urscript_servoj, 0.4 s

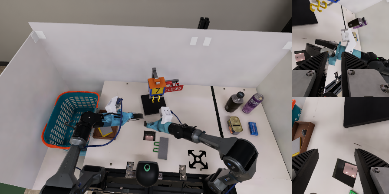R joints 46 91 -45 31 3 9, 283 24 85, 47 55 -69, 28 -84 -47, 68. L joints -4 59 -45 -62 61 20, 233 91 242, 39 -79 -48, -20 -58 79, 22. Camera -142 44 952, 57 2 -82, 6 -100 1
servoj([0.7964, 1.5863, -0.7860, 0.5486, 0.0498, 0.1490]) # right
rq_move(75) # right
servoj([-0.0713, 1.0269, -0.7891, -1.0737, 1.0605, 0.3567]) # left
rq_move(196) # left

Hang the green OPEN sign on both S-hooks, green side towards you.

servoj([0.7984, 1.5730, -0.8940, 0.2865, 0.4932, 0.5717]) # right
rq_move(72) # right
servoj([-0.0545, 1.0372, -0.7806, -1.1478, 1.1237, 0.3588]) # left
rq_move(199) # left
